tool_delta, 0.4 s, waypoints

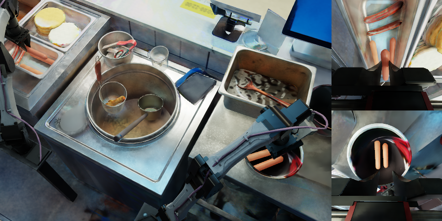R 357 955 403, 41 91 8, 35 -7 -94, 41. L -654 1083 975, -17 98 9, 47 0 88, 20. Camera 1218, 0 86 51, 100 0 0

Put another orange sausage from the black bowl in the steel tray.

R477500570507488501501 L483494561501499501480
